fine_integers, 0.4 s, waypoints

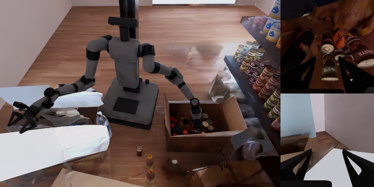R 688 -400 598, 96 -24 -11, -24 -97 0, 89. L 173 617 165, -5 28 -96, -98 -17 0, 66. Base. Camera 981 325 1347, -66 -15 -74, -23 97 0
68764,-39986,59795,22046,-2730,19797,8924,17314,61677,16523,-22519,18905,3290,6568,0,0,0

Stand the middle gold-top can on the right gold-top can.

68775,-39978,59796,22060,-2739,19782,8924,17149,62220,10200,-22540,18932,3291,6635,0,0,-1
